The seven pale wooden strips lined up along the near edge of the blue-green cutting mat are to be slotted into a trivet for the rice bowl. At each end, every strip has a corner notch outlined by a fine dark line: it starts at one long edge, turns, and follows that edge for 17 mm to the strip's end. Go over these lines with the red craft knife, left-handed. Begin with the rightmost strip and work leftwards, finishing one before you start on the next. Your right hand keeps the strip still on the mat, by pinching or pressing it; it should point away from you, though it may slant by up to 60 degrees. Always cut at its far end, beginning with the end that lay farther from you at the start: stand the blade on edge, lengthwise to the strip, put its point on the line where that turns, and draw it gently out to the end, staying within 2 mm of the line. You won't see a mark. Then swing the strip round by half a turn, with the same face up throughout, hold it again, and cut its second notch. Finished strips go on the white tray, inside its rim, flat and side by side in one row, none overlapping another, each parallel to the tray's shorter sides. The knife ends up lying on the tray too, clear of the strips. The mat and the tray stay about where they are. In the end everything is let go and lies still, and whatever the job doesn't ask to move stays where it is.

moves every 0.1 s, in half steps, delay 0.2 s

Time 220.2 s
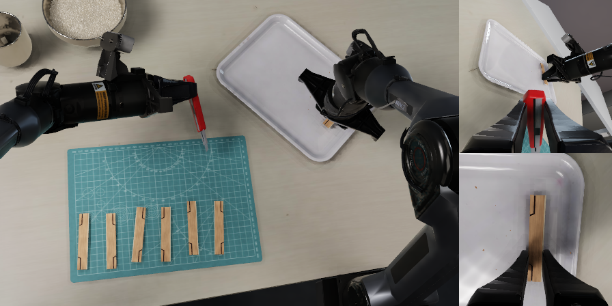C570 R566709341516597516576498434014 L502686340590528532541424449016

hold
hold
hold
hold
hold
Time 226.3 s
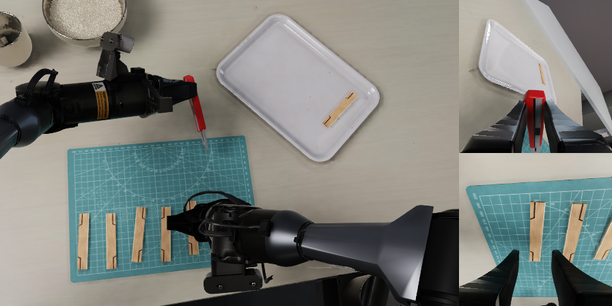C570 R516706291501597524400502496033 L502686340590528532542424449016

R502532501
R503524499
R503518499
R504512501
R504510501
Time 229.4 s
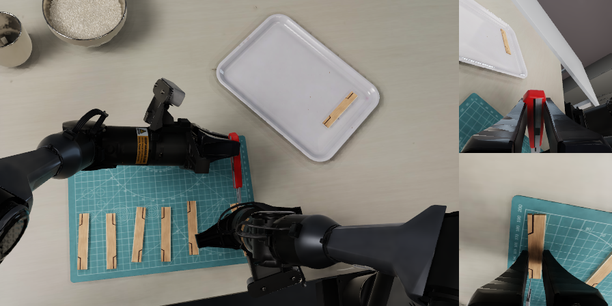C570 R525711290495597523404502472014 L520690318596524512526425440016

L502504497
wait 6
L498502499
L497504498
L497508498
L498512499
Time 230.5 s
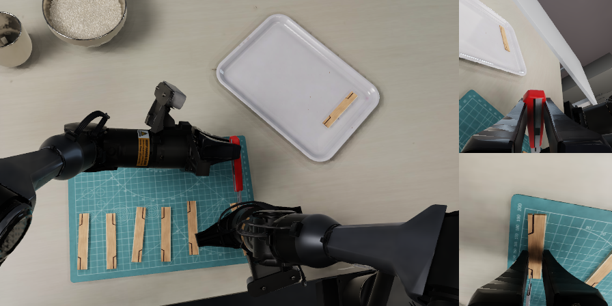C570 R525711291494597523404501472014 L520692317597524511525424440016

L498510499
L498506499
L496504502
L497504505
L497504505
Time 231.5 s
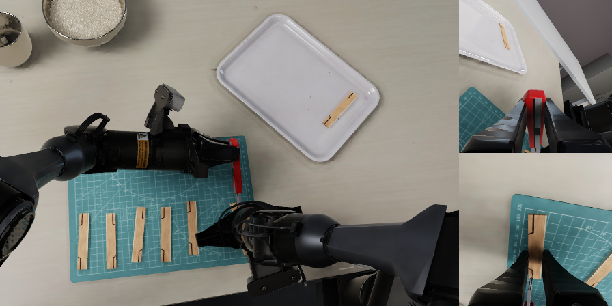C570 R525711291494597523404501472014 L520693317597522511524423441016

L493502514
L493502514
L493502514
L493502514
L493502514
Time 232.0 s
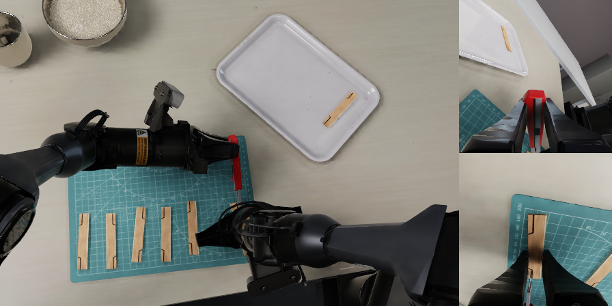C570 R525711291494597523404501472014 L520693318597522511524423441016

L493502514
L493504514
L493502514
L493502514
L493502514
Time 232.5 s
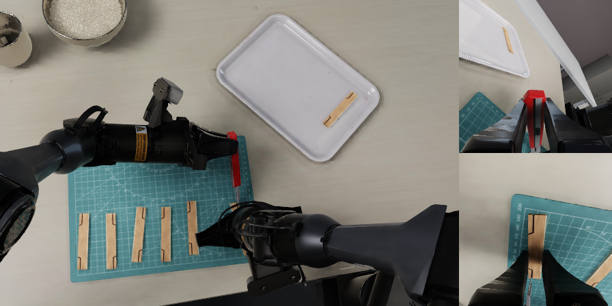C570 R525711291494597523404501472014 L519693320597522511524423441016

R500498500 L493496517
L493492517
R500486500 L487490523501498503490
R501476498 L480490525501494503490
R500468500500504500490 L469484535501490506490
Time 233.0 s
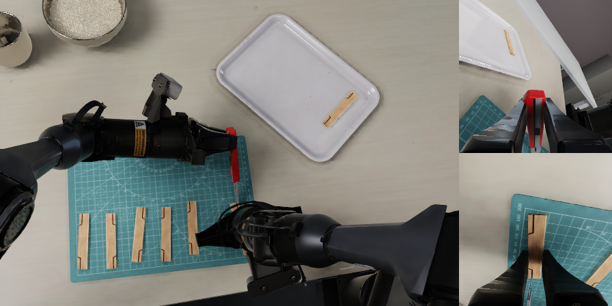C570 R526711290495597523404502472014 L518692322597522511524423441016

R494464501500510500490 L461478543501486506490
R489470502501526503490 L452470552503482507490
R483476503502540504490 L446466558503480507490
R483482500503566507490 L445470559503478507490
R483486500503586507490 L445476559502478508490
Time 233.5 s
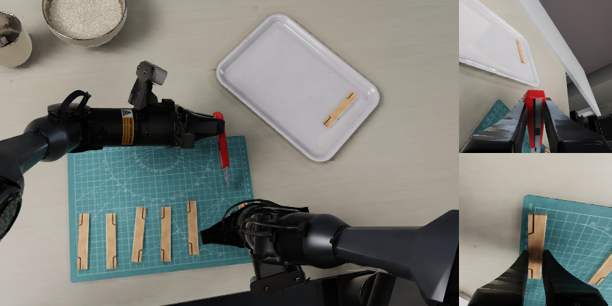C570 R528708290501597523401504487014 L510689330595525520532422445016

R484490499502612504490 L452480552503482507490
R485492497502628504490 L457482546503484507490
R487492494502644504490 L469482535504490505490
R488492492501650503490 L479482524504492505490
R487490494502654501490 L487484515505496503490
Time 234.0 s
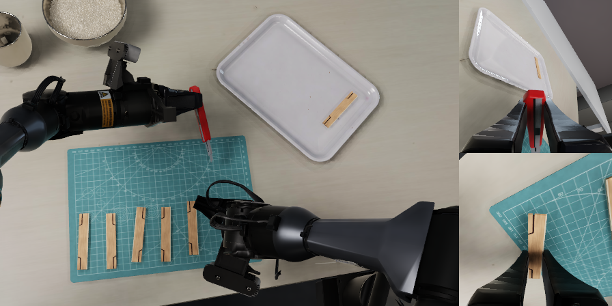C570 R527707290518597518422503563014 L503688338592527530539423450016

R489490495502656501490 L492486512505496503490
R489492495502656501490 L493486510
R487492494501656503490 L493486510
R487492494501652503490 L493486510
R485490494501650503490 L494488508
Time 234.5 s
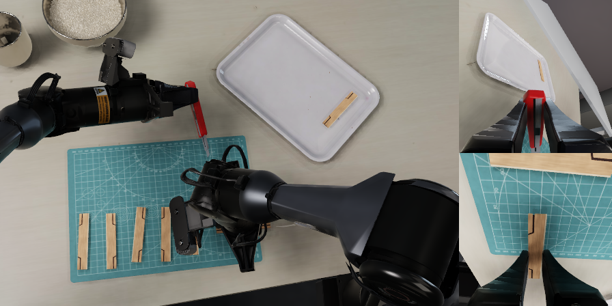C570 R527708289527596497509501600014 L502688338591528531540423450016

R483490496501636503490 L496492507
R482490498501624503490 L498496503
R484492499501600503490
R486492500502582504490
R483496503504556505490
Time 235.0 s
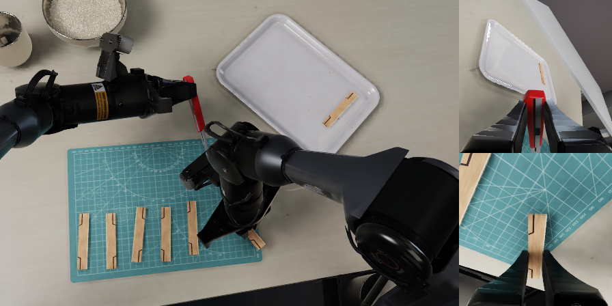C570 R527708288516596476585499553014 L501686339590528532541424449016

R481500506505538506490
R481506506505520506490
R483512508505510506490
R483512508504506505490
R484512509504504505490
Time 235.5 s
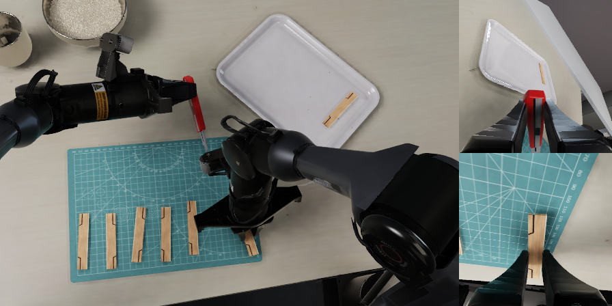C570 R527709287510596474595498530014 L501686339590528532541424449016

R486506507503502507490
R486500507501502506490
R487498505
R488498504
R487494505508500506521
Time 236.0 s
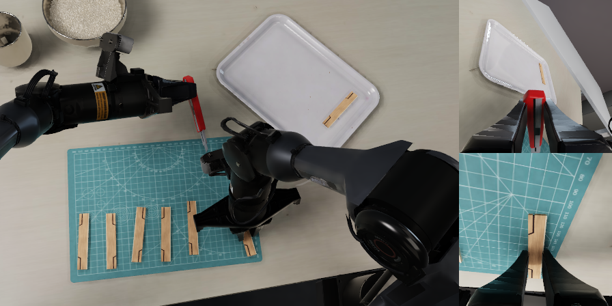C570 R527711287510596474596498528014 L501686339590528532541424449016

R487488505513500506521
R488490499528500512516
R489488498542500516500
R491490496559500521500 L504502493500502500490
R488488499566498523500 L508502488500504500490
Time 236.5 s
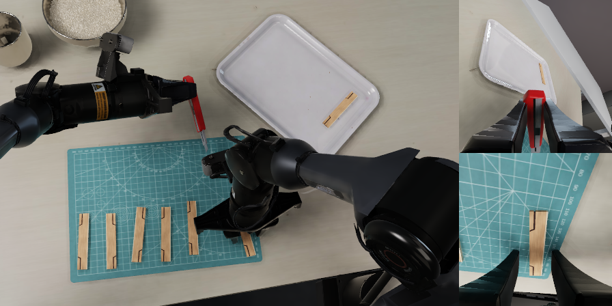C570 R527711286506598483596498527033 L501686339590528532541424449016

R486490503560498522500 L521504473499508497490
R484494506549500521500 L532504456499514497490
R481496506530500516500 L546506437501518496490
R482498505518500512500 L556506425502522494490
R482494502509496508500 L560512420502524494490
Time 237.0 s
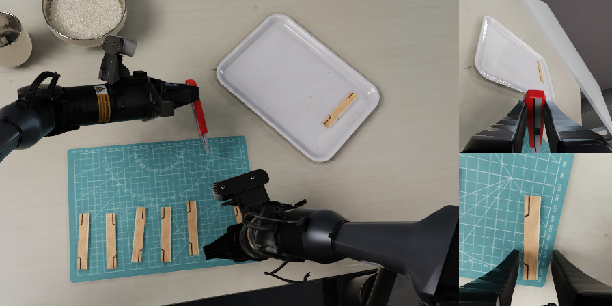C570 R528712285498598521597496526033 L505687334592528527538425447016

R484494502504496508500 L558518421502522494490
R488494499503496507500 L551520428500520493490
R489496498503496507500 L547524435500518493490
R489496498502496504500 L534522450499512494490
R491498496 L523522462496508495490
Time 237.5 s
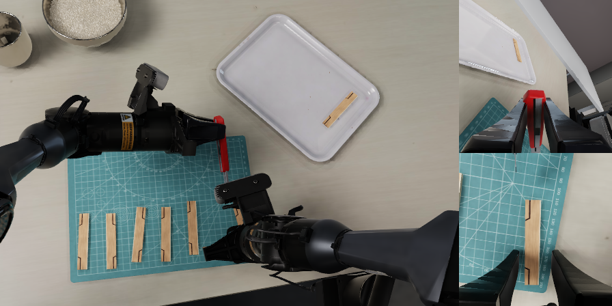C570 R528712286496597523596498526033 L515688322596525515529425440016

R492500497502498504467 L513518477495504497490
R492502497502498504467 L507516486495504497490
R494502498502498501481 L503516488
R498504499500496500487 L503514488
R497504498500496500487 L504512491
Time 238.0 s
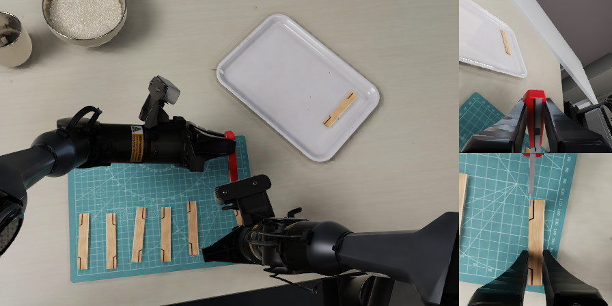C570 R527712285494597524597499526014 L518689318596524512526425439016

R497502498500496500487 L504512491
R497502498 L503512492
R497502498 L502508494
R497502498 L501504496
R497504498
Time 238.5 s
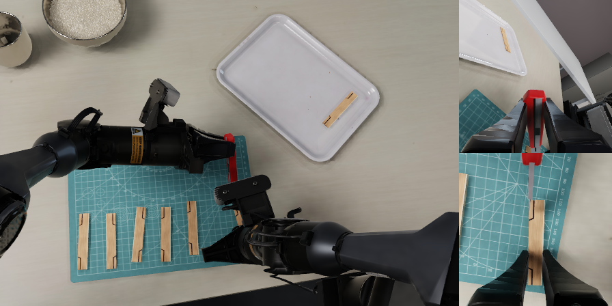C570 R527712285494597524597499526014 L518691317597523511525424440016

R497504498
R497502498
R497502498
R497502498
R497502498
R497502498
R497502498
R497502498 L503500499
R497502498 L504500498
R497502498 L507500497
R497504498 L507500497
R497504498 L507504497
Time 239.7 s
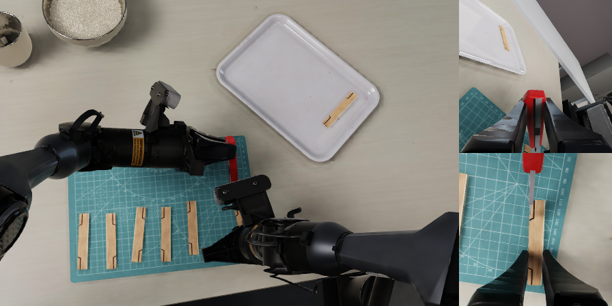C570 R527712285494597524597499526014 L519691317597523510524424440016

R497502498 L506506499
R497502498 L503512499
R497502498 L499516502
R497502498 L499516502
R497502498 L499512502
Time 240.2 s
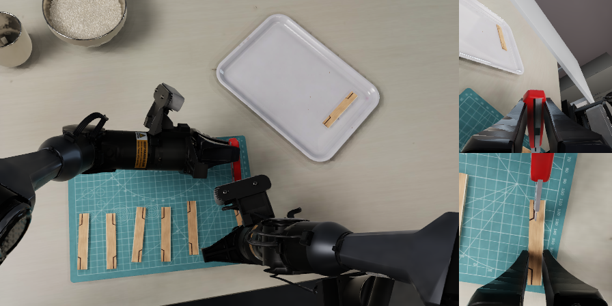C570 R527712285494597524597499526014 L520692316597522510524424440016

R497502498 L498506503
R497504498 L495506504
R497502498 L496506507
R497502498 L496504507
R497502498 L496504509
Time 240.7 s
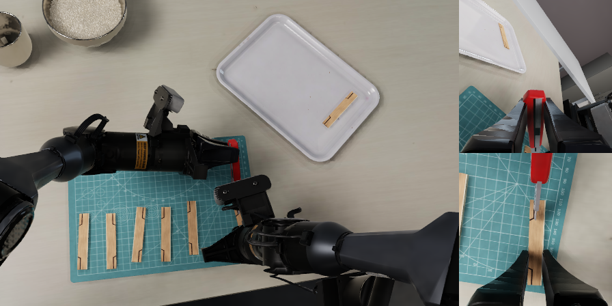C570 R527712285494597524597499526014 L520693316597522510524423440016

R497502498 L495504511
L495504514
L494504515
L494504515
L493504514
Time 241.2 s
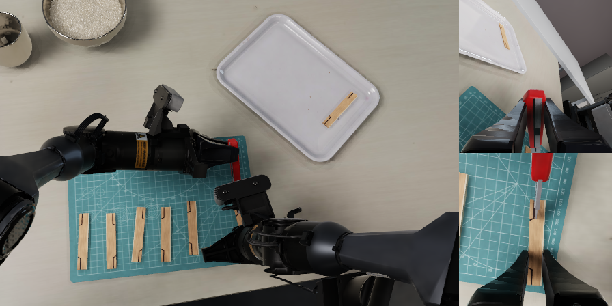C570 R527712285494597524597499526014 L520693317597522510524423441016

L493504514
L493504514
L493504514
L493504514
L493502514
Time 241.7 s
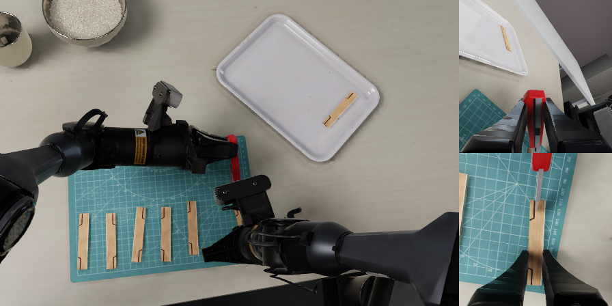C570 R527712285494597524597499526014 L519693318597522510524423441016

L493502514
L494504515
L494504515
L495504511
L494504508
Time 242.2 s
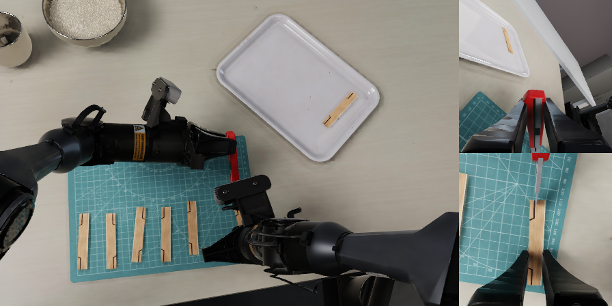C570 R527712285494597524597499526014 L519693320597522510524423441016

L494504508
L494504508
L494504508
L496502507
L499500504
hold
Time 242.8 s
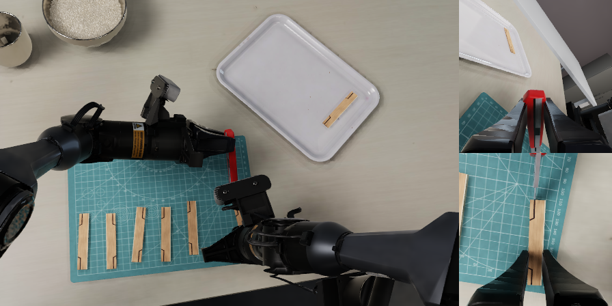C570 R527712285494597524597499526014 L518693321597522510524423440016

hold
hold
hold
hold
hold
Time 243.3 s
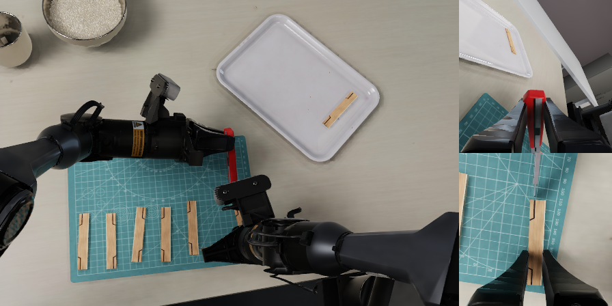C570 R527712285494597524597499526014 L518693321597523510524424440016

R498498499 L490494510499496502490
R498492499 L481488521501492503490
R498466499 L463476540499486504490
R498440499 L451462554502480504490
R504434512502506501490 L443458563501478503490
R508442524502512501490 L441460566501476503490
R524462557501526503490 L445468559501478503490
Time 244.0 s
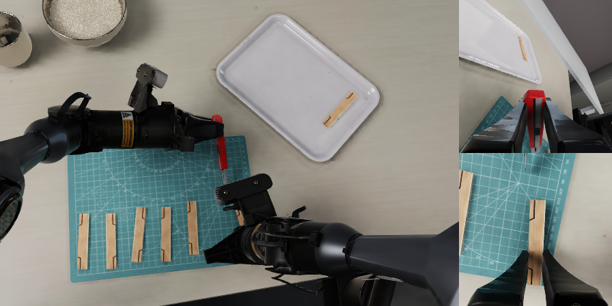C570 R528707285495597523596499527014 L511691329595526519532423445016

R537474581501536503490 L451474554502480504490
R553480614502550504490 L467478538502486504490
R564484633503558502490 L479480524502492501490
R572488646502564501490 L490482510
R575488653502564501490 L495484504
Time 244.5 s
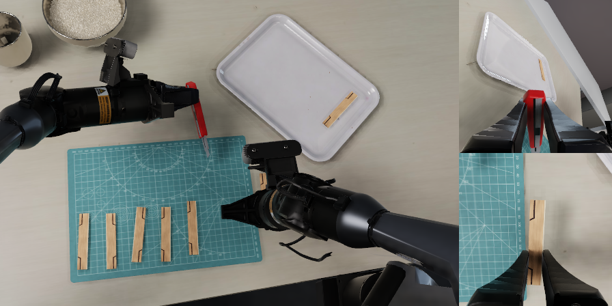C570 R539703304503597523600498495014 L502688339591529531541424451016

R577488657503564502490 L499484502
R579488658503566502490 L499484502
R578488645502562501490 L500484500
R573488634503560499490 L500484500
R557490604503548499490 L500486500
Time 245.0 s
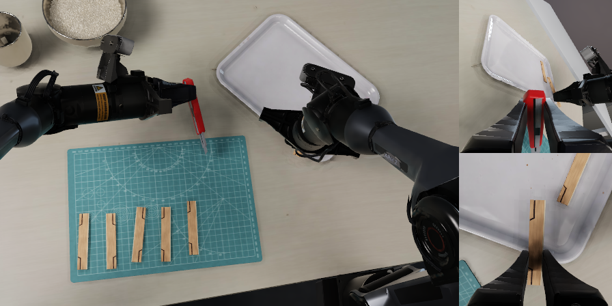C570 R555704335512597520588499452014 L501688339591529531541424450016

R545492579503538499490 L500492500
R528502548501522498490
R517512528501512498490
R509514516501506498490
R504512515
